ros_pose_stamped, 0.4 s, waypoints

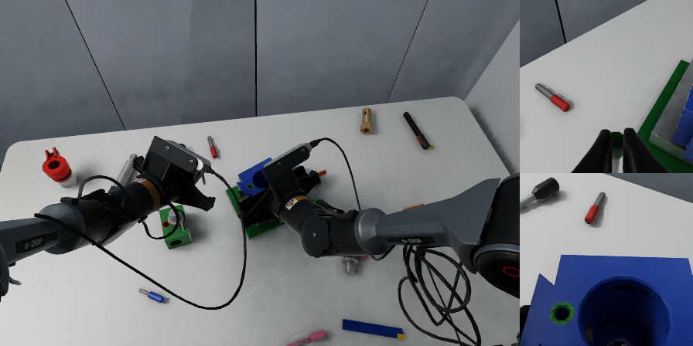R 379 -10 106, 77 31 -55, 42 -91 8, 87. L 403 113 149, 65 -55 -52, -64 -76 -1, 9. Camera 10 48 710, 55 -8 -83, -14 -99 0
right_pose: {position: {x: 0.3791, y: -0.0097, z: 0.1055}, orientation: {x: -0.857, y: -0.206, z: -0.468, w: 0.067}}
right_gripper: {position: 0.0874}
left_pose: {position: {x: 0.4032, y: 0.1125, z: 0.1491}, orientation: {x: 0.819, y: -0.301, z: 0.460, w: 0.164}}
left_gripper: {position: 0.0091}

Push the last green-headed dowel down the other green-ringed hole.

right_pose: {position: {x: 0.3854, y: -0.0074, z: 0.1279}, orientation: {x: -0.842, y: -0.199, z: -0.496, w: 0.071}}
right_gripper: {position: 0.0464}
left_pose: {position: {x: 0.4032, y: 0.1125, z: 0.1491}, orientation: {x: 0.819, y: -0.302, z: 0.460, w: 0.163}}
left_gripper: {position: 0.0000}
